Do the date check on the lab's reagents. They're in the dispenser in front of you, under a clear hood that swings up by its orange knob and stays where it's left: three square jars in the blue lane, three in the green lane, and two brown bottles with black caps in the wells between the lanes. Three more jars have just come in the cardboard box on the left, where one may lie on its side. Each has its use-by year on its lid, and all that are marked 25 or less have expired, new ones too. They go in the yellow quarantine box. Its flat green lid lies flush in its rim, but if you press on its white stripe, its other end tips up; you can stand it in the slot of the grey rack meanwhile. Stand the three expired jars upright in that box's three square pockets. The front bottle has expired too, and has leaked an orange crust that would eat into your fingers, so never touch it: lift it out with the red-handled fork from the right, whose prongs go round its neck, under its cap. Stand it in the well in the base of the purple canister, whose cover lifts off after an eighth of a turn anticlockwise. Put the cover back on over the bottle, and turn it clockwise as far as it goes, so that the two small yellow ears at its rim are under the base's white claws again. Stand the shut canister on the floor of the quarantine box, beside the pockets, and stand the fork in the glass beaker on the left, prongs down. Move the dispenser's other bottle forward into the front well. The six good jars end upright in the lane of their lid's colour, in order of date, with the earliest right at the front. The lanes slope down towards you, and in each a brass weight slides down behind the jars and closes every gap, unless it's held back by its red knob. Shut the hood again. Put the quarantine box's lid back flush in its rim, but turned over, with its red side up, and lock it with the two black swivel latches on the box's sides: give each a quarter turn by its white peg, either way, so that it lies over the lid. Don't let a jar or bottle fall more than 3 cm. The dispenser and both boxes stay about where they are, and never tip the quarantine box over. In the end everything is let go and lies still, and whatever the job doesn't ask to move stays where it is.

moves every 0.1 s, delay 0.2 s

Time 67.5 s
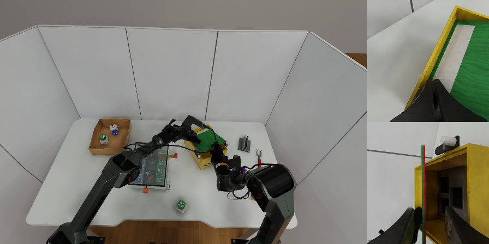C549 R538697382491540591519591462031 L513708410542572555580499440000

R498499511
R498498506
R499498504
R499498504
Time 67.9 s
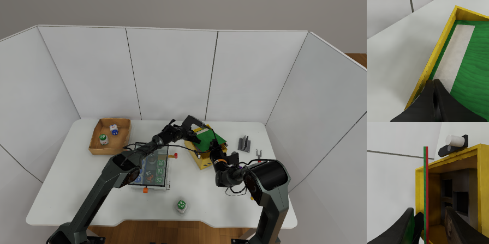C549 R538698386491539592519591463031 L513708410542572555580499440000

R499498504
R499498503
hold
R500500500500499501469 L498492498
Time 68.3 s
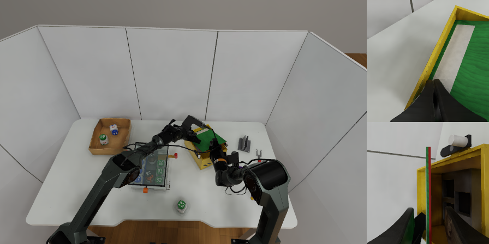C549 R537697387491538592519591464031 L513708410542572555580499440000

R500501500500500501469 L497482496
R500500500500500500483 L490473488
L485465482
L482458479
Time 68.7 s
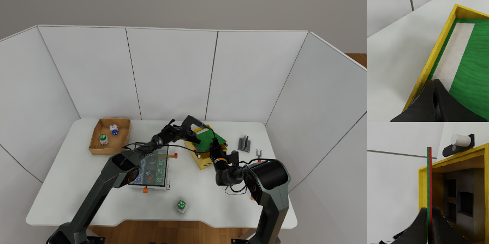C549 R537697387490538592518592464004 L512708409542573554580499440000

R500497499 L482461476501497498514
R500493499 L482465474501494498507
R500490499 L483468472501492497500
R500481499 L483470472501491497500
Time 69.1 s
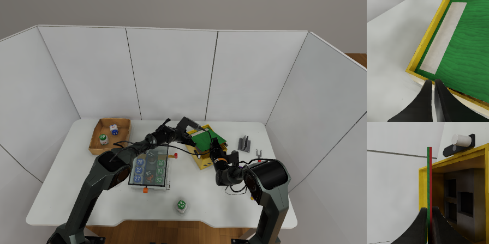C549 R537697387490538592518592464004 L505703399538578550581499441005

R501472499 L483471472501490497505
R500465500 L483472473501490497505
R493464513502497499497 L483474473500490497509
R487465525503493497497 L482477472500491497506
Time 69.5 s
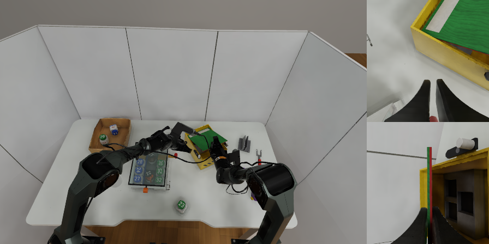C549 R538694386491541591519590461004 L497700386531581550586499449007

R484467532503491495497 L481480471499491497500
R486466534503490493497 L480483470498490498506
R488466534503489491497 L479485469498490499506
R490469533502489490497 L479486469498490499500
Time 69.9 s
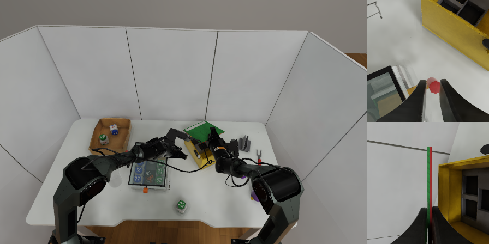C549 R533685394485541590524590463004 L490698374525583549591498458015

R495473531501490488497 L479487469498490499506
R501475529501491487497 L479488470498490499505
R505476528501491487497 L480488470498490498500
R511479525500492486497 L480489469498490499506
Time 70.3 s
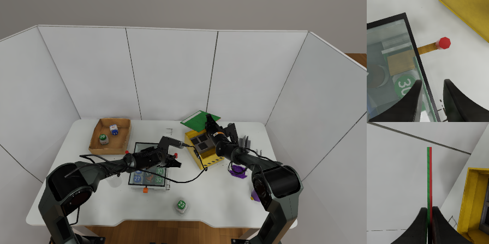C549 R530676404479542588536587467004 L482698362517587547595498468022

R516482522499493486497 L479490469498490499506
R519484520498493485497 L479492469498490499500
R523485518498494485497 L479494470498490499506
R526486517498495485497 L480496469498490499506
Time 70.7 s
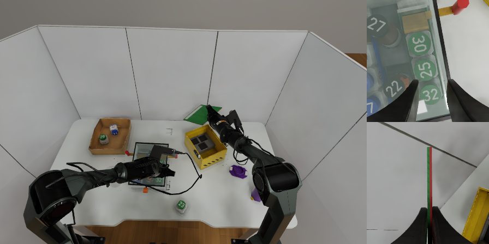C549 R533672412477547585551580469004 L474698349510590543598499478029

R528486515498495485497 L480497470498490499500
R530486513497496485497 L480499470498490499506
R532486511497496485497 L480500470497490499505
R533485510497496485497 L480501469497489499500
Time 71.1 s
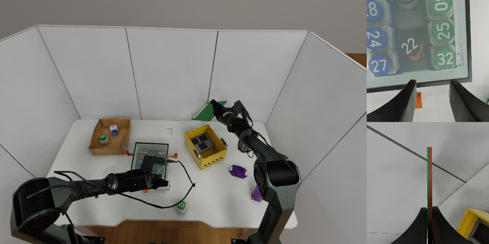C549 R540669418480554582564570469004 L467700337504592539599501489035

R538485509496496484497 L489498481499492498500
R542485507496496484497 L497495492500495497500
R537486505496497486497 L504492500501497496500
R539489501495497485497 L505491503502498496500
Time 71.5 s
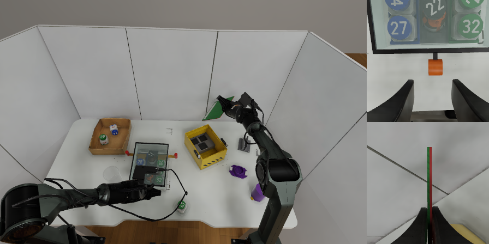C549 R551667421485562577576557469004 L460702328498593536600503497039

R541492498493497484497 L505491503502498496500
R532494498494497487497 L505491503502499497500
R532500495492497487497 L505493503501499497500
R533505492489496487497 L504495502
